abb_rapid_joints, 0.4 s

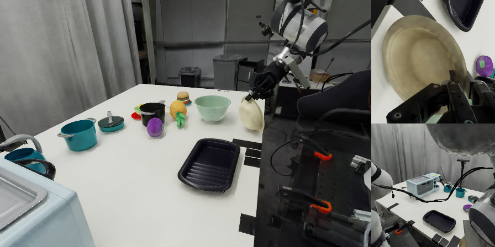R joints -86 24 39 -137 47 136 -50, 414 -232 142, 45 55 -71, 45 55 71, 14. Camera 184 506 416, 53 -72 -45, -82 -58 -3
MoveAbsJ [-86.4,23.5,39.4,-136.6,47.4,136.3,-49.7], vmax, fine, tool0;
g_MoveTo 14.2;

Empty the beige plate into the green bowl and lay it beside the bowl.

MoveAbsJ [-71.8,17.8,38.0,-142.6,40.0,153.8,-32.0], vmax, fine, tool0;
g_MoveTo 13.1;
